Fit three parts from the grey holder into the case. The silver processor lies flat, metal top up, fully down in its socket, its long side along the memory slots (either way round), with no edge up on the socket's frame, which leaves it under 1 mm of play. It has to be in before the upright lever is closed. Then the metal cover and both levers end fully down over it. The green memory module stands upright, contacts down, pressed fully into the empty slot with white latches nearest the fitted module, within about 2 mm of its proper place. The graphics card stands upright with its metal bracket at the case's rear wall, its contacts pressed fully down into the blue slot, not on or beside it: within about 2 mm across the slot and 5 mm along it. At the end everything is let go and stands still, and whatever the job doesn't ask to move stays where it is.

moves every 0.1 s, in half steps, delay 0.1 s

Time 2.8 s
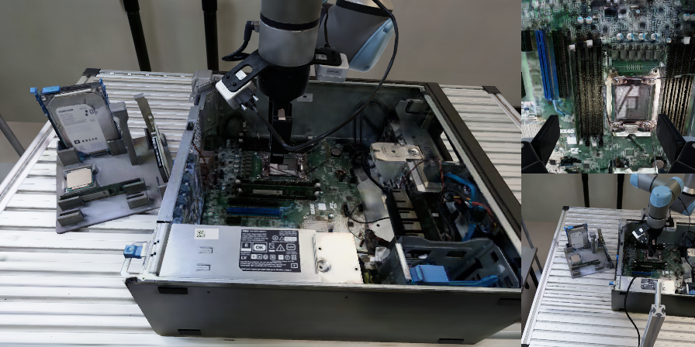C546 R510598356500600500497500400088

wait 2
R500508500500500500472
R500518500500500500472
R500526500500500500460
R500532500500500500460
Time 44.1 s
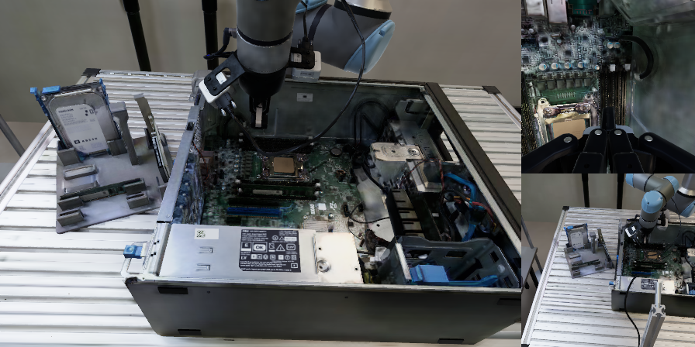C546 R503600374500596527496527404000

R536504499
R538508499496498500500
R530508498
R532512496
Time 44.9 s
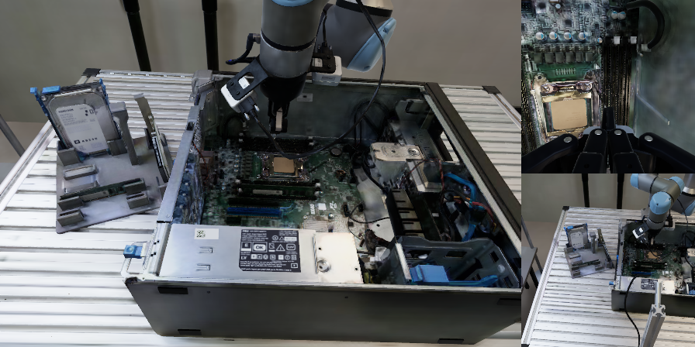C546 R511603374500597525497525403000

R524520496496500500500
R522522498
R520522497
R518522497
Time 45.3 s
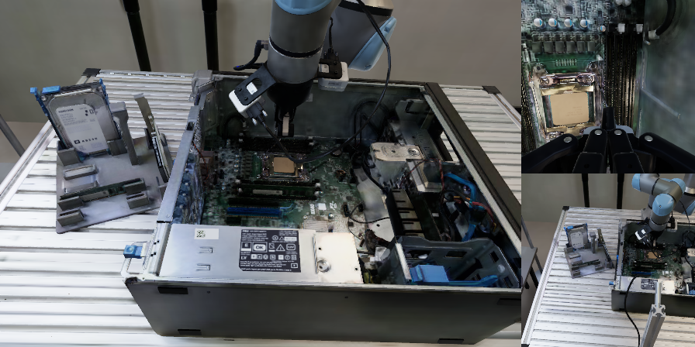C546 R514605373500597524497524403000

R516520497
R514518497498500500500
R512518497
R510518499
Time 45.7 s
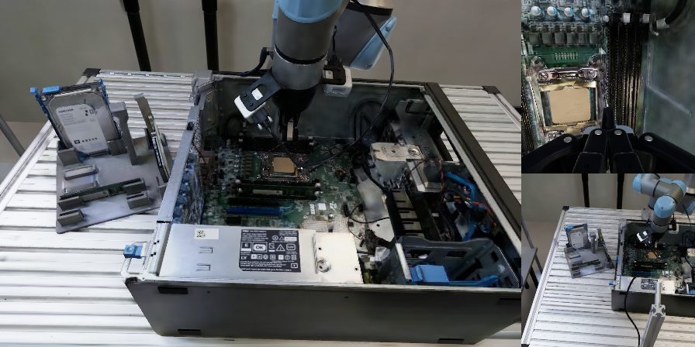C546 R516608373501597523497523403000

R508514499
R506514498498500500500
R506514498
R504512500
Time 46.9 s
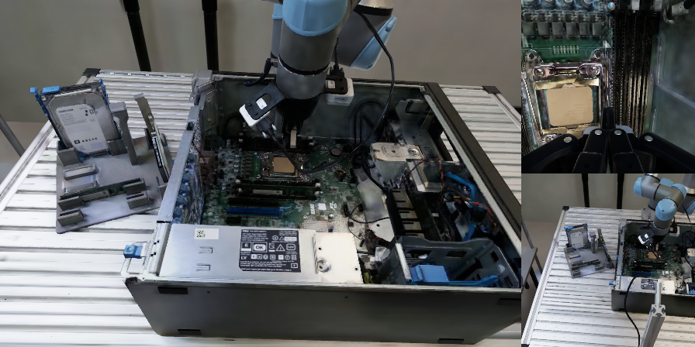C546 R518612373501598521497521402000

R502506500
R502506500
R502506500
R504506500
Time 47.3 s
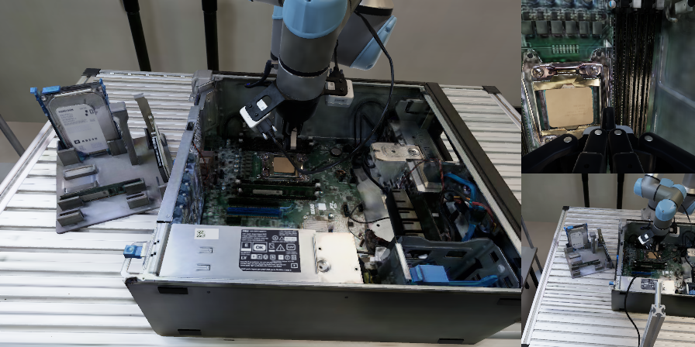C546 R518613373501598521497521402000

R504506500
R506506500
R504504500
R504502500
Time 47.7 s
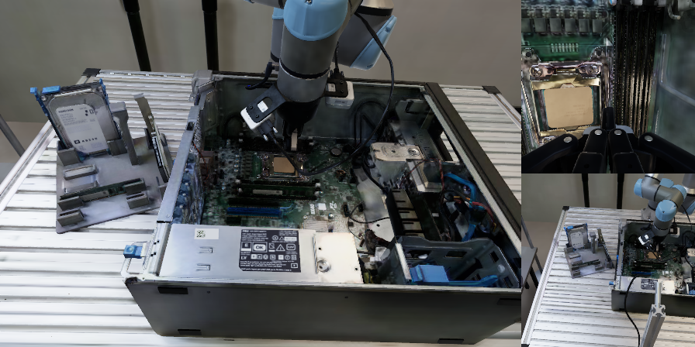C546 R519614373501598521497521402000

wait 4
R500500500
R500502500
hold
R500504500
R500504500
R500504500
R502504500
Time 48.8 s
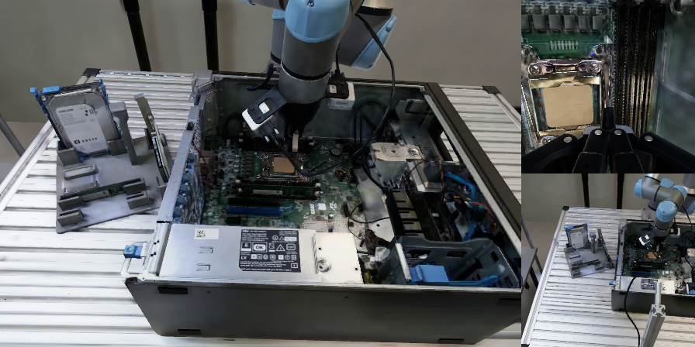C546 R519614373501598521497521402000

R502504500
R502504500
hold
R500504500
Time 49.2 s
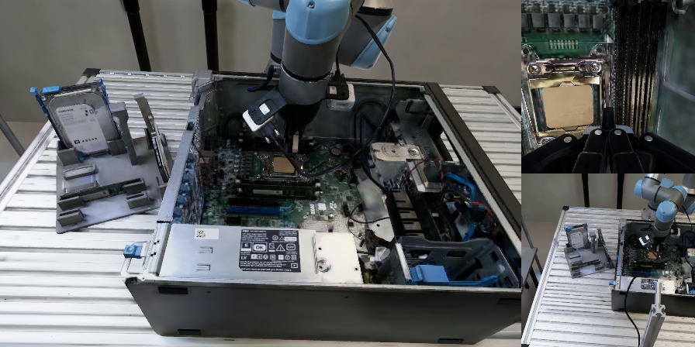C546 R519615373501598521497521402000

hold
R500504500
hold
R500504500
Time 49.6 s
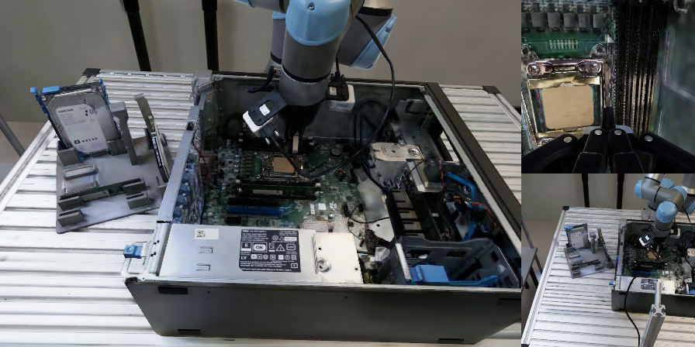C546 R519615373501598521497521402000

R500500500
hold
R500498500
R500496502
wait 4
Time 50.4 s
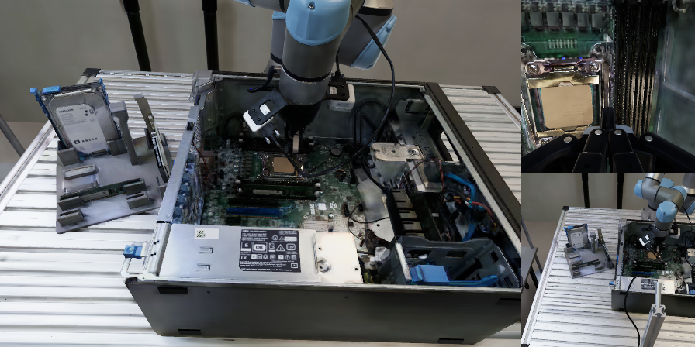C546 R519615373501598521497521402000

R500454498
R500412498
R500370498500500500514
R500344500500500500508
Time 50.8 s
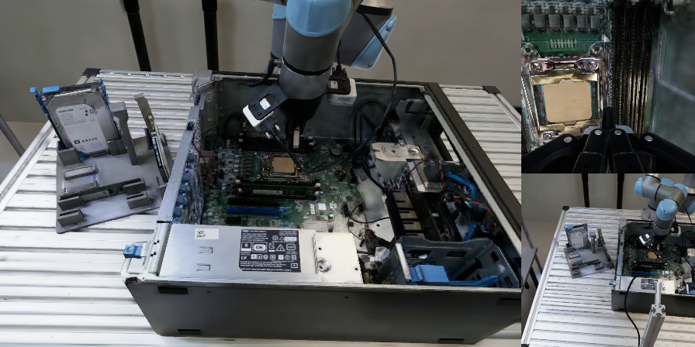C546 R519611373501598521497521402000

R484332495498496500513
R469330492494490500513
R435344481490480499510
R408360471486472499505
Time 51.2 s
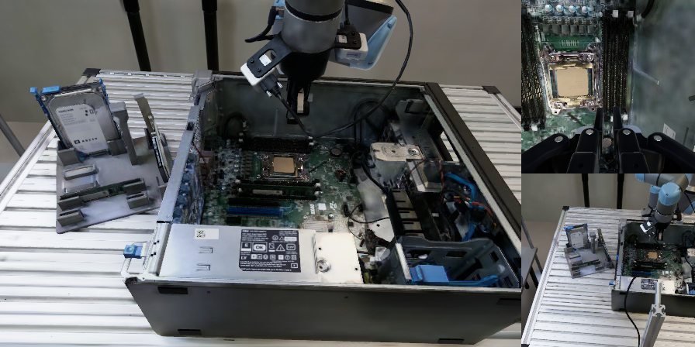C546 R517592372501598520499520402011

R384376464482466497509
R371386459480462497506
R361394456478460496507
R357396454478458496506
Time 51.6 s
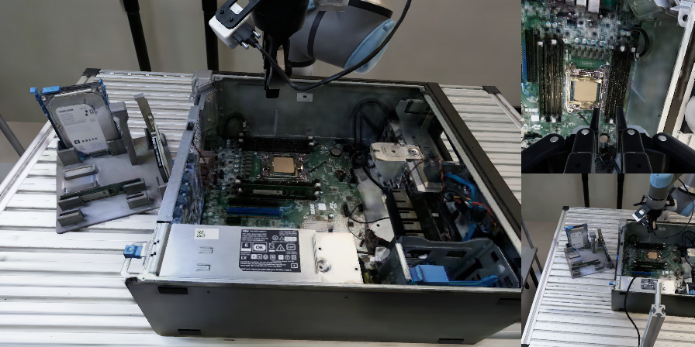C546 R505576368500599514512514402018

R355398453476458496507
R353400453476458496506
R388424464482468499505
R424450476488478499500
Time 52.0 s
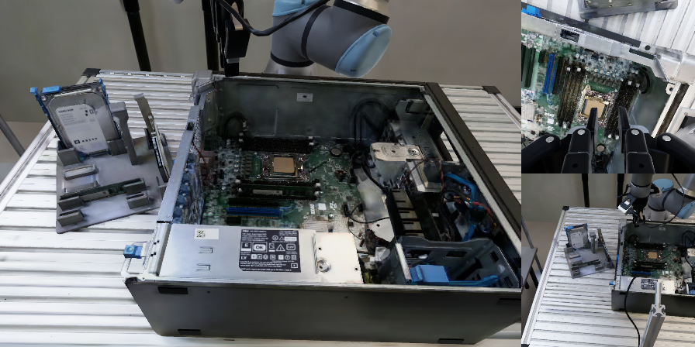C546 R488563363500600504529504404023

R455472487494488500500
R478488492498494500500
R488494497
R494498498
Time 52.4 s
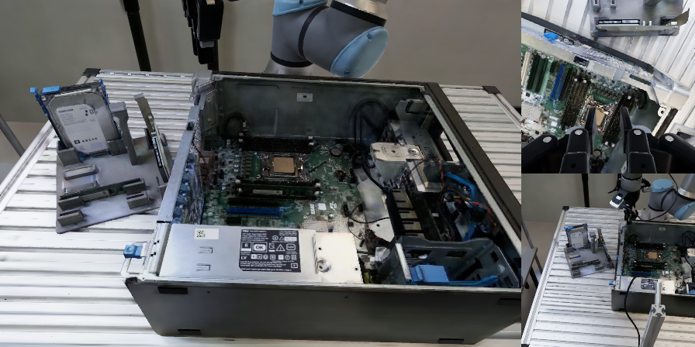C546 R481559360500600500535500407025

hold
hold
hold
hold
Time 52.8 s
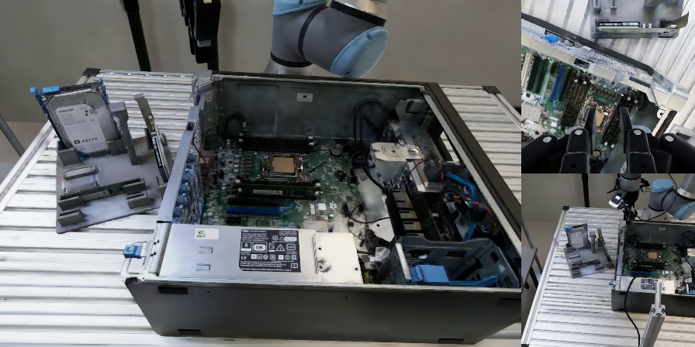C546 R480558360500600500536500407025

hold
R490510493
R456534477
R409570453
R356616433
R313664422
R344640437
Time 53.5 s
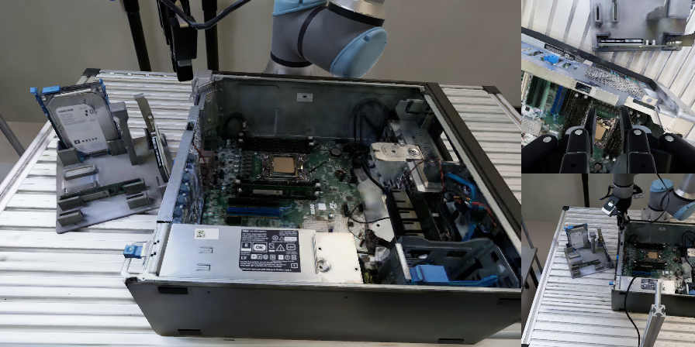C546 R471566355500600500536500407025

R332672442
R333694452
R368658466
R370672475
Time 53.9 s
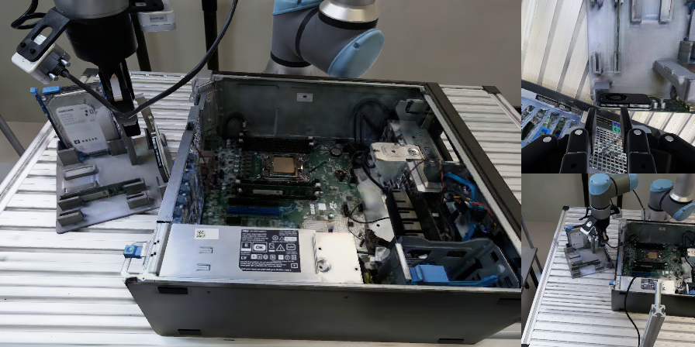C546 R451586348500600500536500407025

R387664484
R408640491
R436602495
R462564499
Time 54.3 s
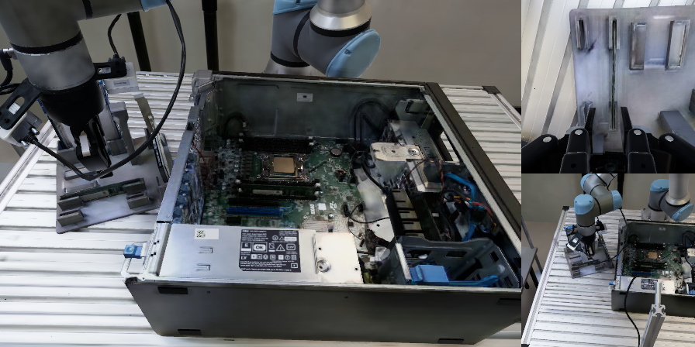C546 R437605345500600500536500407025

R480534501
R490516499
R494506500
R496502500
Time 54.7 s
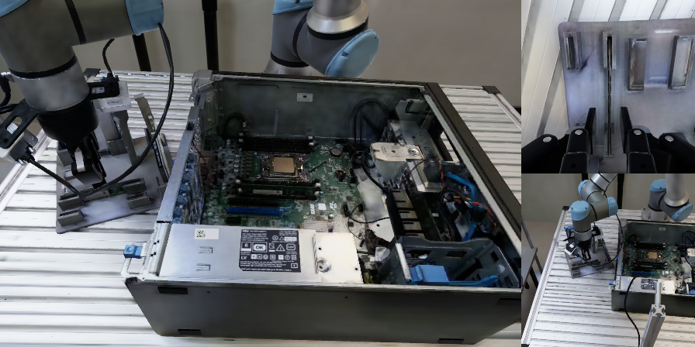C546 R434611345500600500536500407025

hold
hold
hold
hold
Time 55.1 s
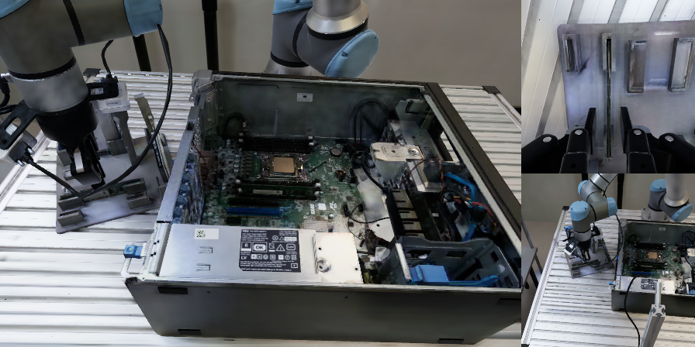C546 R433611345500600500536500407025

hold
R502506500
R502510500
R502514500
R502518500
R502516500
R502516500
R502516500
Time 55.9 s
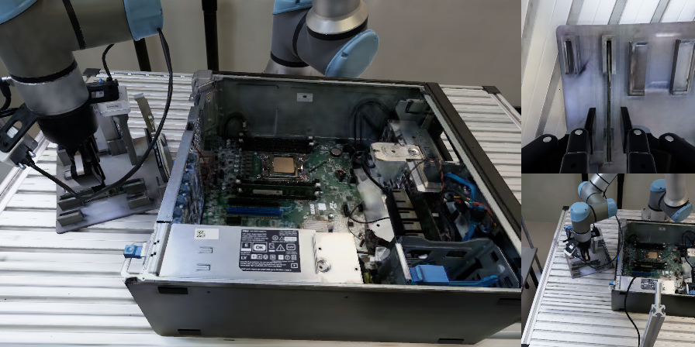C546 R433612345500600500536500407025

R504516500
R504516500
R504514500
R504514500
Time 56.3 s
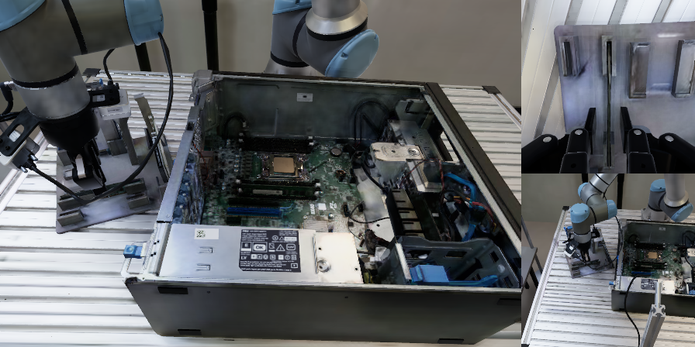C546 R433614345500600500536500407025

R504512500
R504512500
R504510500
R504510500
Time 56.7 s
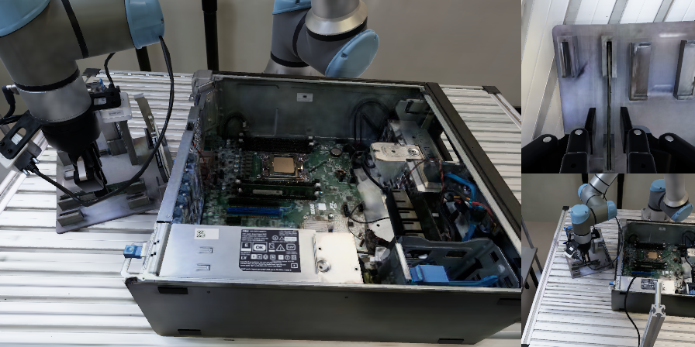C546 R433615345500600500536500407025

R504510500
R504512500
R504510500
R504510500
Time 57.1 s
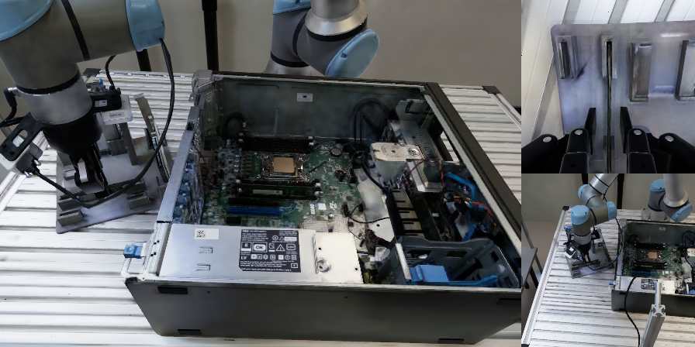C546 R433616345500600500536500407025

R502510500
R502510500
R502508500
R504508500
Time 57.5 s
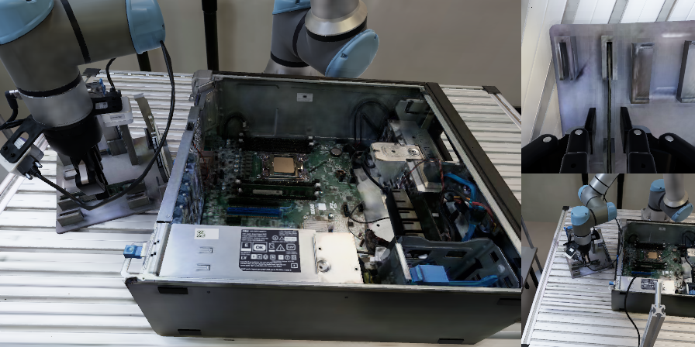C546 R433617345500600500536500407025

R504506500
R504504502
R504504500
R504504500500500500475
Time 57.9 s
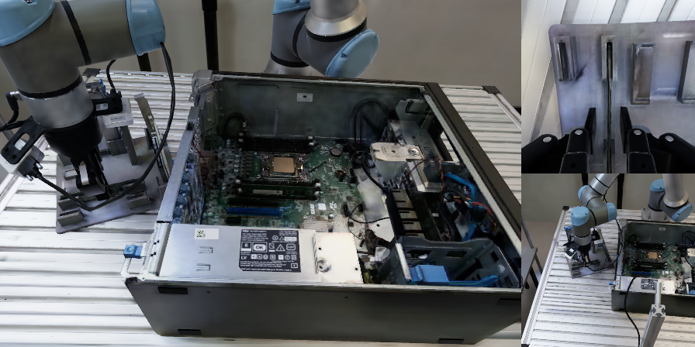C546 R433617345500600500536500407025

R504502500500500500475
R502502500500500500475
hold
R500500500500500500483
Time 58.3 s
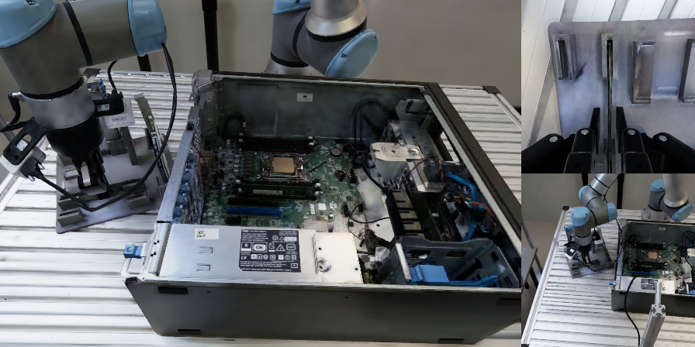C546 R433618345500600500536500407011

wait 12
R500496500
R500492500
R500482500
R500474500
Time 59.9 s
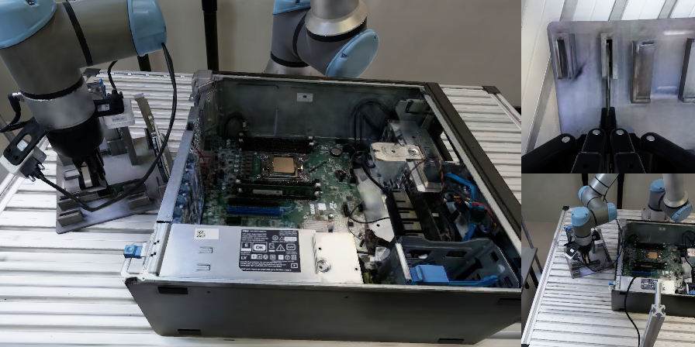C546 R433618345500600500536500407003

R498460500
R498452500
R500414500
R500382500
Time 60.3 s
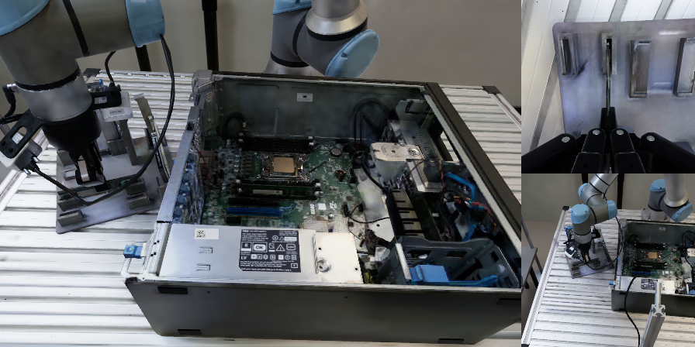C546 R433614345500600500536500407003

R502352500
R504332500
R528328502500504500498
R550332504500508500498
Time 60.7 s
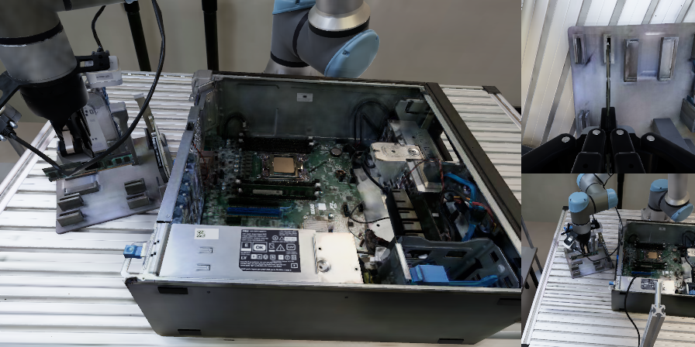C546 R433598345500600500536500407003

R584348506500512500498
R612364508500518500498
R632380510500520500498
R644388510500522500498
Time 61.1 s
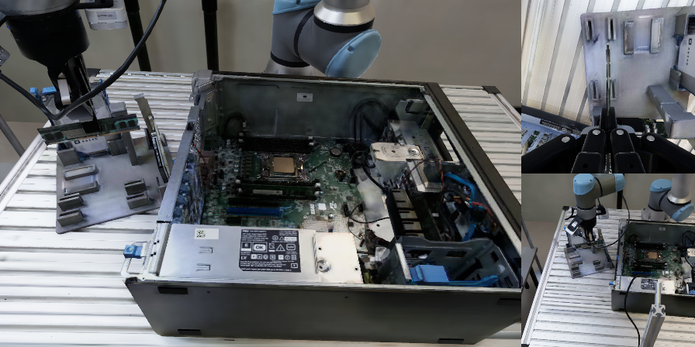C546 R442579345500600500531500405003

R652396511500524500498
R618424511500518500498
R618424511500518500498
R622424511500518500498
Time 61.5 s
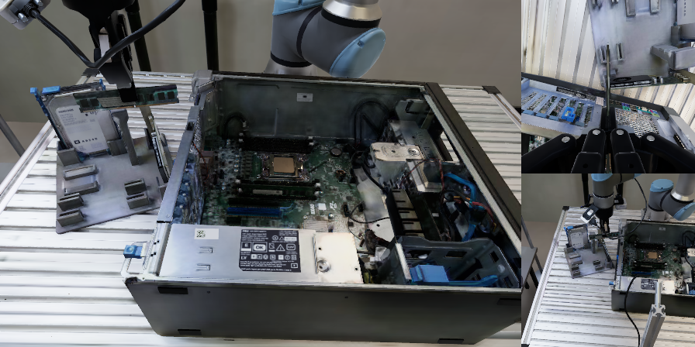C546 R458567346500600500523500403003

R634416510500520500498
R644410510500522500498
R650404511500524500498
R652400511500524502498
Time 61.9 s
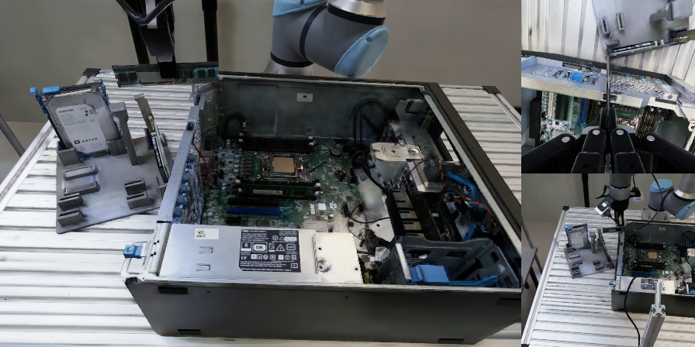C546 R473557347500600500515500401003

R654400511500524502498
R618424511500518502498
R616424510500518500498
R620422511500520500498
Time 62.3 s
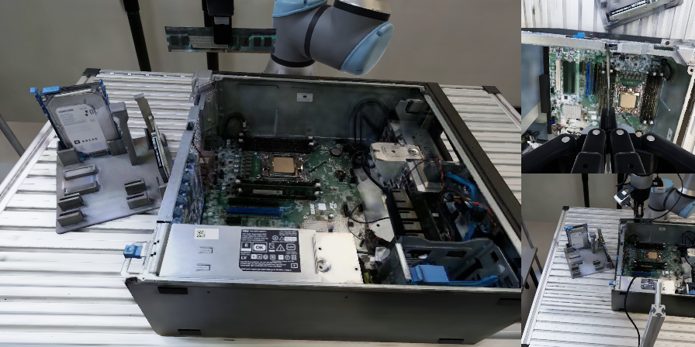C546 R492545348500600500504500400003

R594438509500516500498
R568454505500512500498
R540472505500506500498
R520486503
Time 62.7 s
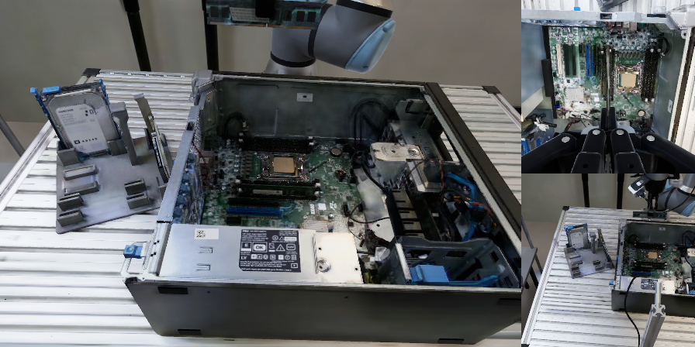C546 R502539349500600500499500400003

R510492501
R504496500
hold
hold
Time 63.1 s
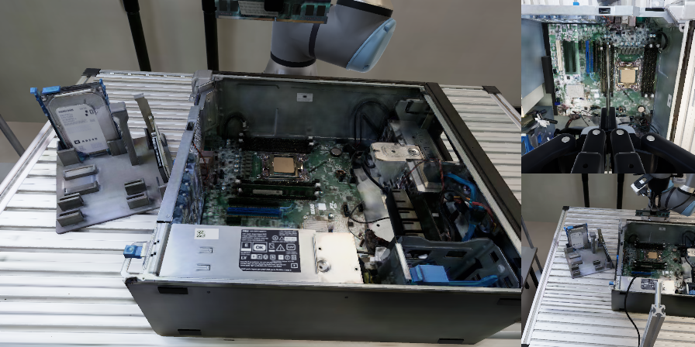C546 R504537349500600501498501400003

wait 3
R498512498
R495540488
R492582475
R490632465
R495680460
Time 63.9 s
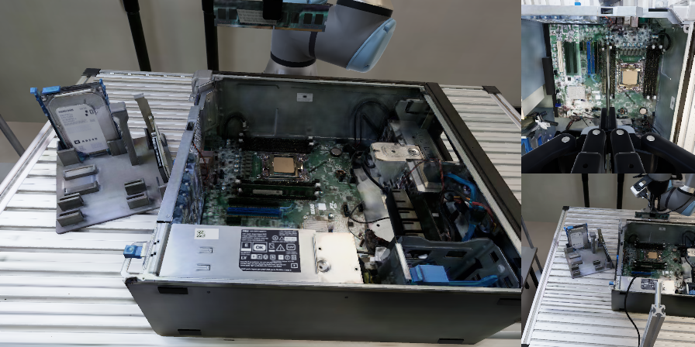C546 R504541348500600500498500400003

R501720464
R512746475
R525760494
R524702502
